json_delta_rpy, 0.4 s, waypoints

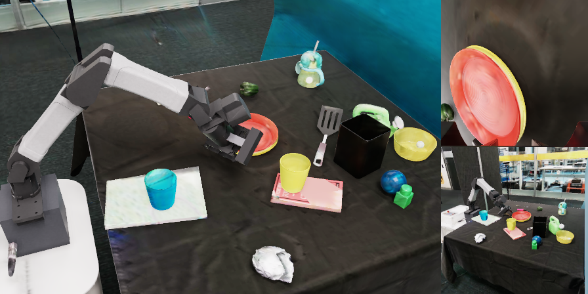R 529 -21 55, 53 35 -77, -65 -41 -63, 40. Camera 175 -959 805, 27 74 -61, 94 -34 0

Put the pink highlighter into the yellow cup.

{"arm": {"position": {"x": -34.2, "y": 102.1, "z": 25.7}, "rotation": {"roll": -22.2, "pitch": -4.8, "yaw": 22.7}}}
